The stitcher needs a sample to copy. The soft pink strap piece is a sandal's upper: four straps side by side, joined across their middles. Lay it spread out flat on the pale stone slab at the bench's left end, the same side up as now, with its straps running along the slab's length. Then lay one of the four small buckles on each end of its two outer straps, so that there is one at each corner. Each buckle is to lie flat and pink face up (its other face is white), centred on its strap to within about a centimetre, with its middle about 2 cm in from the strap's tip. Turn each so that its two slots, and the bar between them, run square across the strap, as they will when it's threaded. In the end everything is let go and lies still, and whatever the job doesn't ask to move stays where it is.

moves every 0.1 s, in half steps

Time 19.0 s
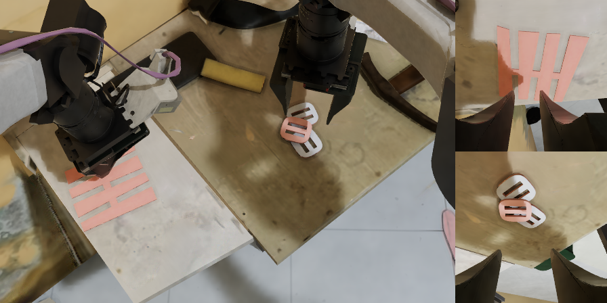C565 R513658337499600497596500471054 L442664321512599508551500414027

R481524516502510496500 L513512505500520496500
R491520511504506498500 L510514503500514496500
R497526508 L510516503500510496500
R496530504 L510518501500508496500
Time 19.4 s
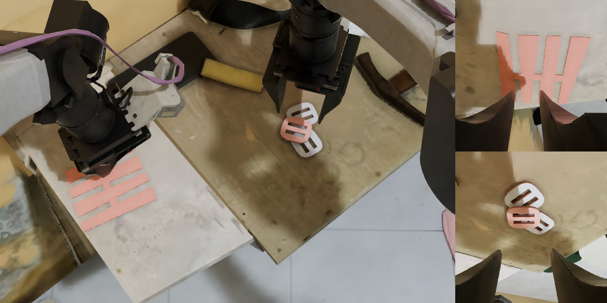C565 R511660339499600499595501468054 L442666322513599507547500412027

R502536498 L510516497500506496500
R502536498 L510516497498506496500
R502534498 L510516497498506496500
R502534498 L510516499500506496500
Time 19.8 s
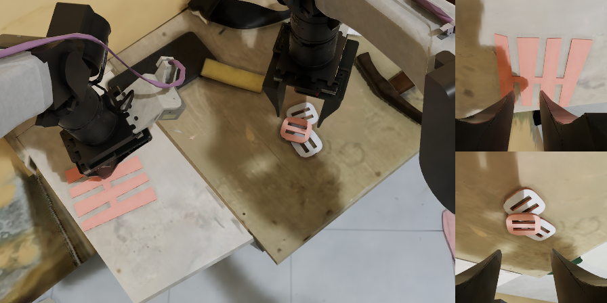C565 R511663339499600499595501468054 L442667322513599507547500412027

R502530498 L510514499500506496500
R502526496 L510512497498506496500
R502520498 L510510497498506496500
R502518498 L510508499500506496500
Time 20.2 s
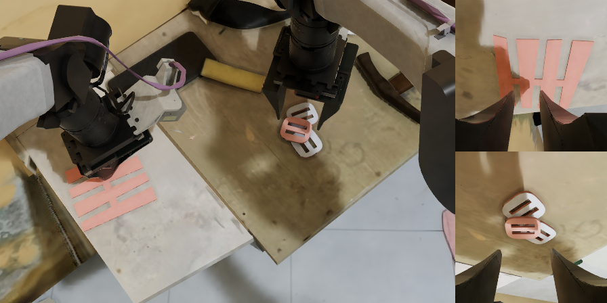C565 R511664339499600498595500468054 L442668322513599507547500412027

R502518498 L510506499500506496500
R502518498 L510506499500506496500
R502514498 L510506499500504496500
R500508498 L506504497
